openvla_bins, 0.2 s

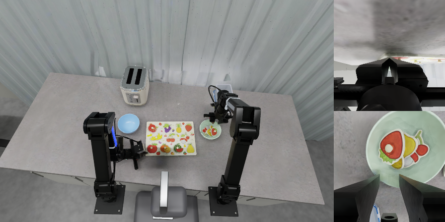R 290 71 1088, -3 52 85, -100 -7 1, 29. L -121 242 1043, 79 11 60, -26 -83 49, 0. Camera 1037, 2 -52 -86

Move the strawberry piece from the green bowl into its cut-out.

129 135 125 127 105 113 67 129 128 128 127 128 128 0
